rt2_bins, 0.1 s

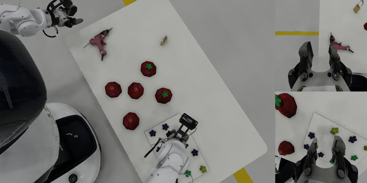R 467 -263 77, 39 17 -91, 39 -92 0, 45. L 356 434 152, 82 2 -58, 2 -100 0, 55. Camera 306 -177 1107, 10 17 -98, 86 -52 0

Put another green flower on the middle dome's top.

0 125 117 126 128 128 128 158 128 128 128 128 128 128 139
